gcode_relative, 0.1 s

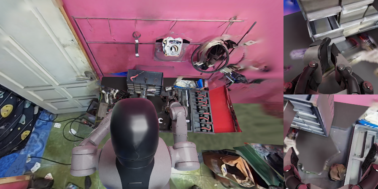R 462 -248 189, 81 11 -57, 14 -99 0, 121. L 522 56 57, 84 -43 -34, -46 -89 0, 0. Camera -20 -27 1283, 41 -2 -91, -3 -100 0

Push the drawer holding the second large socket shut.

T2 G91 G1 X5.5 Y-0.9 Z0.3
